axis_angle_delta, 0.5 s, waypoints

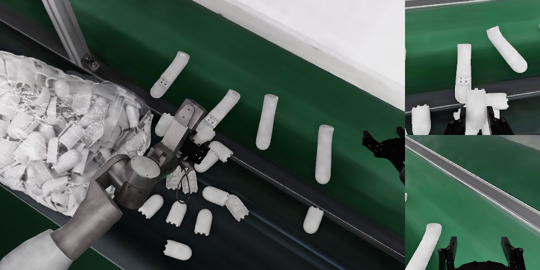R 502 -433 99, 82 7 -57, 9 -100 0, 70. L 515 -16 73, 55 -49 -67, -66 -75 0, 32. Camera 100 -5 1086, 39 -2 -92, -4 -100 0

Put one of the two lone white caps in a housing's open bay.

right position: 0.0 0.0 0.0
left position: 1.4 1.3 -0.4; rotation: -0.56 0.36 0.74 0.4; gripper: 2.2
